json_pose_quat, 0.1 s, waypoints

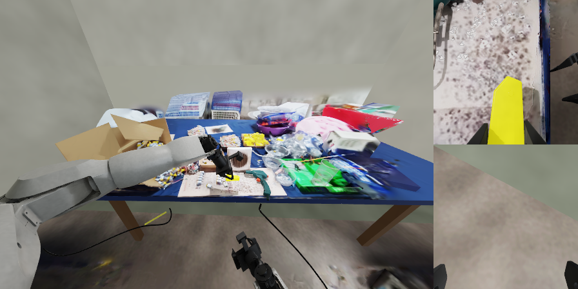R 444 -60 -243, 73 24 -63, 43 -89 15, 89. L 600 -5 90, 0 -52 -85, -100 0 0, 26. Base. Camera 148 61 520, 87 1 -48, 1 -100 0
{"right": {"position": [0.444, -0.060, -0.243], "rotation": [0.028, -0.874, -0.230, -0.426], "gripper": 0.089}, "left": {"position": [0.600, -0.005, 0.090], "rotation": [0.192, 0.680, -0.682, 0.190], "gripper": 0.026}, "base": [0.000, 0.000, 0.000]}

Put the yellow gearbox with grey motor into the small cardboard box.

{"right": {"position": [0.444, -0.059, -0.243], "rotation": [0.027, -0.875, -0.227, -0.427]}, "left": {"position": [0.634, 0.045, 0.085], "rotation": [0.164, 0.771, -0.578, 0.210], "gripper": 0.019}}
